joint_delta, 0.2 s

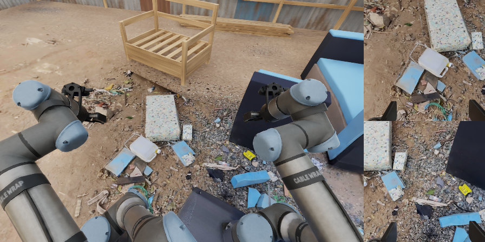R joints -72 -55 -111 -77 82 14, 383 -354 789, 47 1 -88, 2 -100 0, 88. L joints -45 -53 -111 -85 69 42, 374 353 789, 49 -1 -87, -3 -100 0, 88. Camera -112 3 1326, 67 -4 -74, -3 -100 3

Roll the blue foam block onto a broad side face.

R464436530498523408500
